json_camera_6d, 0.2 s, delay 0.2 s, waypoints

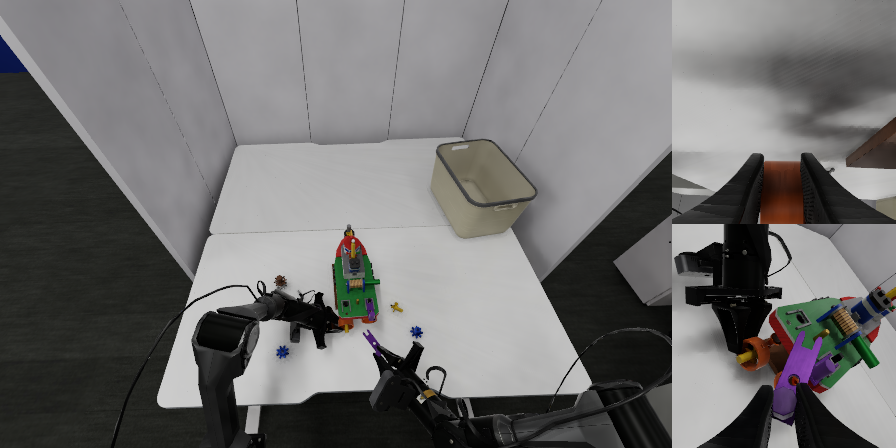R 105 306 707, -48 -33 81, 48 -87 -8, 14. L 5 304 901, 71 43 55, -7 -73 68, 22. Camera 929, -3 -65 -76
{"right": {"position": [0.105, 0.306, 0.707], "rotation": [-0.736, -0.351, -0.578, 0.478, -0.875, -0.078], "gripper": 0.014}, "left": {"position": [0.005, 0.304, 0.901], "rotation": [-0.695, 0.523, 0.493, -0.072, -0.733, 0.676], "gripper": 0.022}}

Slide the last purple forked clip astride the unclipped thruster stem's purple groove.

{"right": {"position": [0.104, 0.306, 0.707], "rotation": [-0.730, -0.358, -0.583, 0.485, -0.872, -0.071], "gripper": 0.000}, "left": {"position": [0.004, 0.298, 0.897], "rotation": [-0.696, 0.521, 0.495, -0.082, -0.742, 0.665], "gripper": 0.000}}
